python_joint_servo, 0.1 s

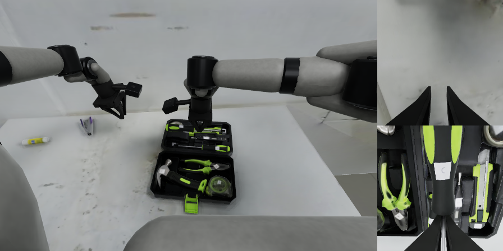R joints -67 13 -72 -94 5 74 -61, 477 32 109, 0 0 -100, 100 -7 0, 4. L joints -71 51 -76 -68 12 -4 -67, 534 296 117, -1 -22 -98, -99 10 -1, 17. Torso joints 560. Base. Camera 62 60 543, 70 1 -71, 1 -100 -1
right.servo_j([-1.164, 0.225, -1.262, -1.637, 0.092, 1.290, -1.058])
right.gripper.move(0.004)
left.servo_j([-1.242, 0.892, -1.325, -1.187, 0.218, -0.073, -1.165])
left.gripper.move(0.017)
torso.move(0.560)
base.move(0.000, 0.000, 0.000)

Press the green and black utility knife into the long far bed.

right.servo_j([-1.119, 0.172, -1.262, -1.582, 0.075, 1.290, -1.046])
right.gripper.move(0.000)
left.servo_j([-1.178, 0.922, -1.240, -1.042, 0.200, -0.235, -1.221])
left.gripper.move(0.021)
base.move(0.000, 0.000, 0.004)
